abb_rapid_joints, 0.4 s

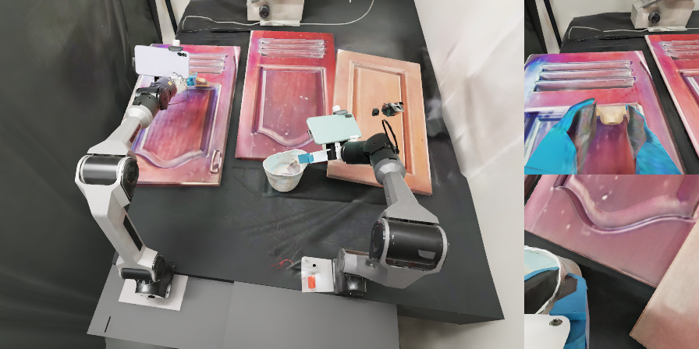R joints -5 76 -45 45 46 85, 329 -163 91, 46 42 -79, 34 -90 -28, 7. L joints 0 109 -86 -2 10 142, 638 213 159, 86 -13 -49, -14 -99 1, 24. Camera -160 -35 883, 48 0 -88, -1 -100 -1
T_ROB_R: MoveAbsJ [-4.8,76.5,-44.8,45.2,46.4,85.2], vmax, fine, tool0;
T_ROB_R: g_MoveTo 7.1;
T_ROB_L: MoveAbsJ [0.0,109.0,-85.8,-2.4,10.0,142.3], vmax, fine, tool0;
T_ROB_L: g_MoveTo 23.7;

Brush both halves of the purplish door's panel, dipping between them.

T_ROB_R: g_MoveTo 5.0;
T_ROB_L: MoveAbsJ [0.1,110.4,-88.3,-0.4,12.2,140.3], vmax, fine, tool0;
T_ROB_L: g_MoveTo 0.0;
